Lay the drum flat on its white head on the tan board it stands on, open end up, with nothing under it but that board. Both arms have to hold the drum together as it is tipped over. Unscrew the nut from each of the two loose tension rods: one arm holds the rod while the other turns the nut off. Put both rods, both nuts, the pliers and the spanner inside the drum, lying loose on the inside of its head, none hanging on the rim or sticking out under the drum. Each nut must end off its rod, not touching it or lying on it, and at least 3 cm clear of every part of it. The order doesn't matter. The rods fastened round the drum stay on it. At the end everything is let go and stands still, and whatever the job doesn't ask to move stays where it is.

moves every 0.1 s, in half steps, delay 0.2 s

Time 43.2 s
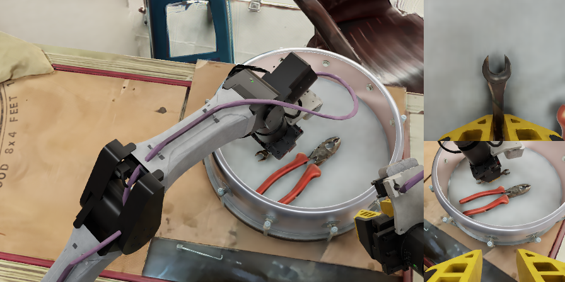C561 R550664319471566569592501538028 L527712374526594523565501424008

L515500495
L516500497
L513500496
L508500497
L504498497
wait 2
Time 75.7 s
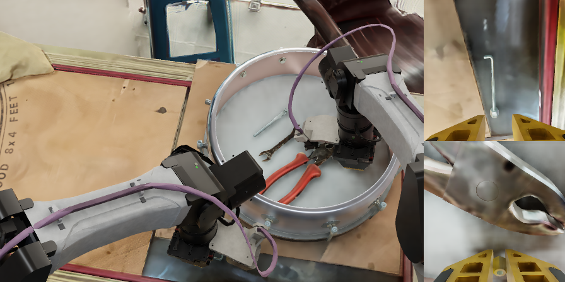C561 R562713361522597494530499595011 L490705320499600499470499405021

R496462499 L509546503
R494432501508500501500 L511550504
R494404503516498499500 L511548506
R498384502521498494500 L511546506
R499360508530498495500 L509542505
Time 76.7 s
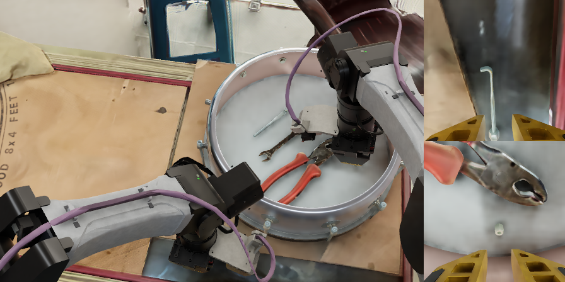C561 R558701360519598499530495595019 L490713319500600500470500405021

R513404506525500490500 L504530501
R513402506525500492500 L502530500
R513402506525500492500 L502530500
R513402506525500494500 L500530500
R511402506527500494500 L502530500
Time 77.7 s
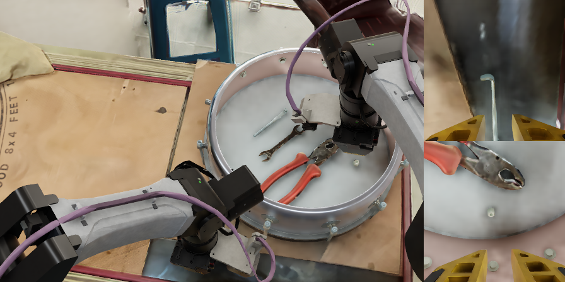C561 R558692361521598506530487595019 L491716320501600500470500405021

R513422506521500494500 L500520498
R513424506521498494500 L502510500
R511430504519498495500 L502504502
R509446503513498496500
R504472501508498497500
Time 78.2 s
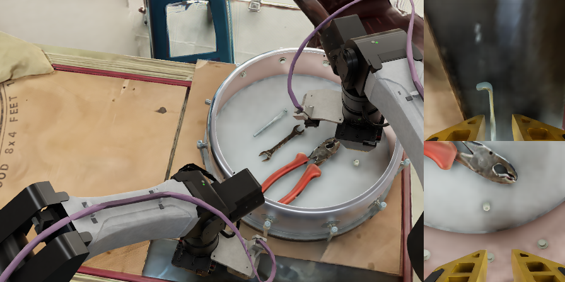C561 R559688361522597511530483594019 L491719319499600499470499405021

hold
R500512498
R500514498
R500514498
R500514498
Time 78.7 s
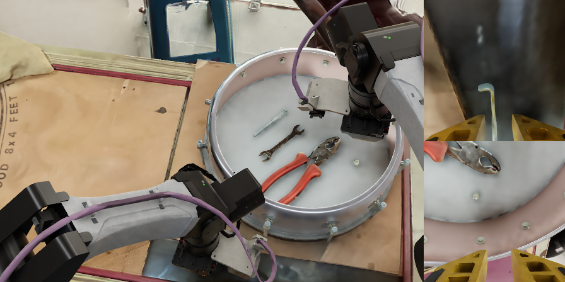C561 R559681362524596517529476593019 L491719320499600499470499405021

R500510500
R498506502
R498506502
R498506502
R498506500
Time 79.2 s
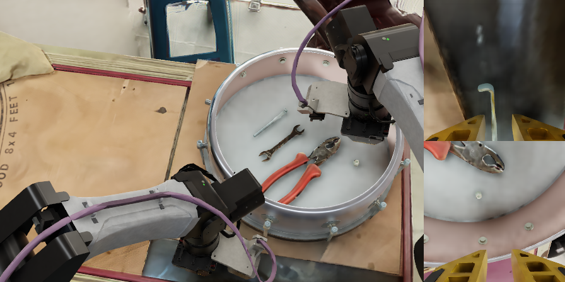C561 R560682361524596516529478593019 L491719320499600499470499405021

R498504500
R498504500 L500502498
L500506498
L500506500
L500506500
L500506500
L500506498
L500506498
L500506500
L500506498
L498506498
L498506498
L498506498
L498506498
L498506498
L497506496
L498506498500500502479
L498506498500500502479
L495506497498500502493
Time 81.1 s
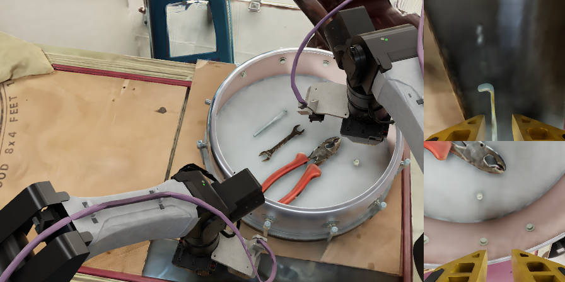C561 R560682361524596515529478593019 L491719320500600499470499405014

L495506497
L495506497
L495506497
L495506497
L495506497
L495506497
L495506497
L495506497
L495506497
L495506497
L495506497
L495506497
L495506497
L495506497
L495506497
L495506497
L495506497
L495504497
L474486480491500510497
L453468461483500519497
L445434458477490520497
L441400459474480516497
L456374481477462506497
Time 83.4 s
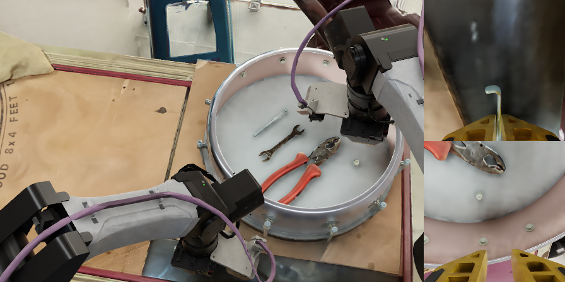C561 R560682361524596515529478593019 L489719318496600496470495405004

L465358500479444497497
R474498500504500512500 L464372514477426498497
R446496503507500521500 L462392516472416501497
R412488492513502530500 L462416516468410505497
R388480482516504534500 L466428518464408506497
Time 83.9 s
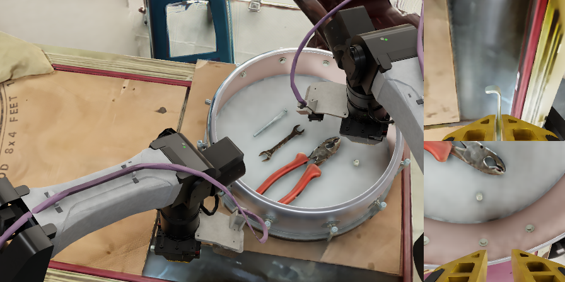C561 R558682361522596516529478593019 L481703318495598480498480402004

R373470468518506538506 L471442521461406508497
R367454465523508541506 L473452523459406511497
R367446465525510544507 L476454524459406511497
R369446469527512544500 L476452524461406508497
R370450471526514546505 L476450526461404508497
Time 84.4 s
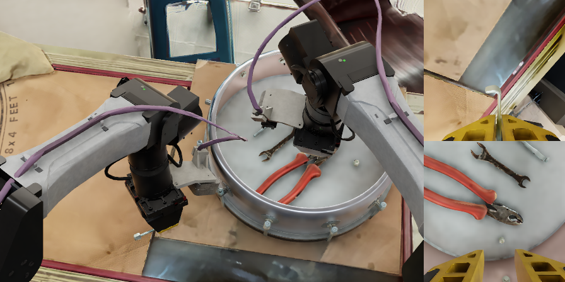C561 R535682357504597523531477592026 L474697327508592462552464423004

R370454473524514547500 L477450530461404506497
R368452475524514547500 L479452532459404507497
R368448475524516549500 L479454534459404507497
R368444475524516549506 L479452536459406507497
R368442475524516551506 L478452538461406506497
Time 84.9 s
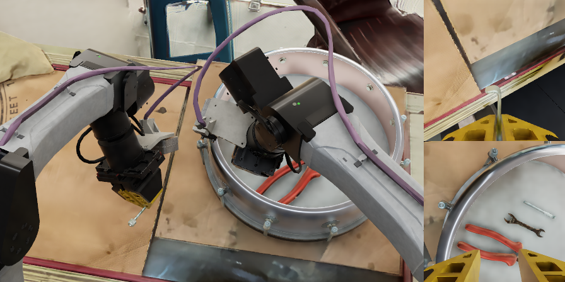C561 R508677349483592534538474589031 L467694335529584454586456475004

R372442472524516549506 L478452540461406506497
R376444470522516549500 L476454542461404506497
R382440475520514549500 L474456541461406508497
R388436484521514551500 L472458541461406508497
R409450503518512546500 L473462531463418510497
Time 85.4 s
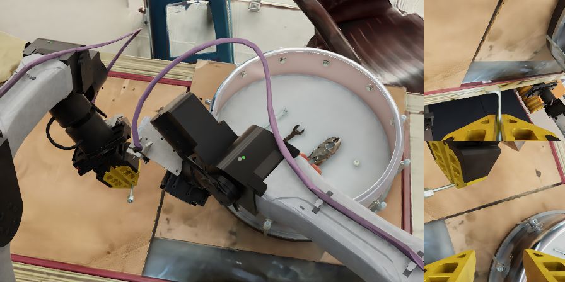C561 R480673339463583543546476586039 L461692343551576459585463537004

R427472514515512540500 L475462518465428510497
R461512523508512525500 L487462508477452506497
R484546525502512512500 L496460501488470502497
R495544521501510506500 L502458498498484498497
R497526519503508506500 L502458498502490498497
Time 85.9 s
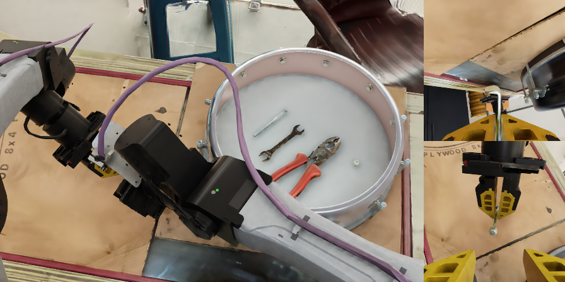C561 R465668336449571548553481583039 L455692348561572468562482576004

R499502518505508507500 L500458498504494497497
R499490518508508509500 L500458498506494497497
R501492516505508507500 L499462496506496497497
R501494516505508505500 L499470496
R502494514505506505500 L499484496
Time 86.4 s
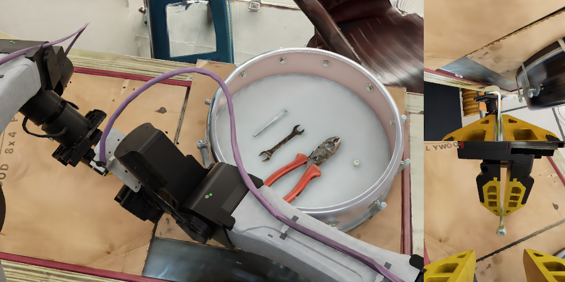C561 R465674337449571548554482582039 L456689348562572470558482579004

R504496510503504504500
R503498506
R502494502
R500492500 L498504502
R500494500 L498504502
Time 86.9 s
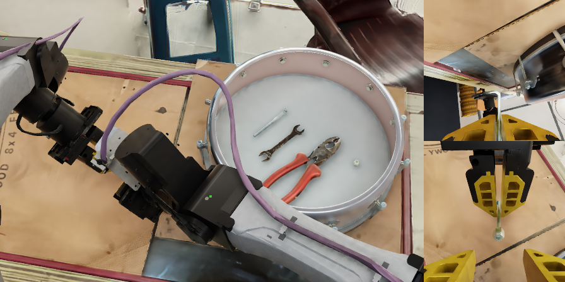C561 R464674338449570551556482581039 L456686347563572472557481580004

R500494500 L500506502
R500494500 L500506502
R500494500 L500506500
R500494500 L500506500
R500494500 L500506500
R500494500 L500504500
R500494500486518514500 L500506500
R498496502473536531500 L500504502
R497498505451562550500 L500504500
R495498505436582567500
R493500507426596579500
R491502508420604584500
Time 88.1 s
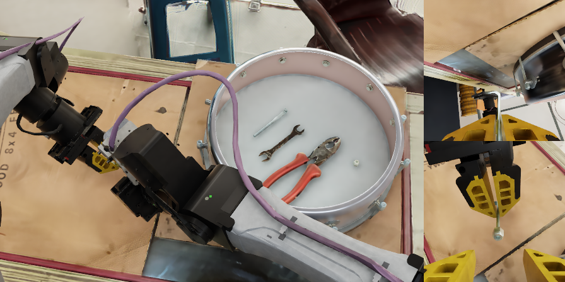C561 R464673339449569551571501570039 L456686347563572471557482580004

R487504510417606586500
R485506510417608588500
R486510512415608589500
R485518510413608589500
R482526515422596580500
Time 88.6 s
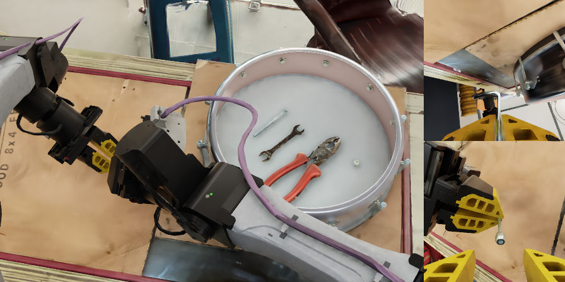C561 R464672340448567552580560503039 L456686347563572471557482580004

R479530518430586570500
R477532520444568554500
R479536520456552542500
R484530515472532525500
R489524510482518513500
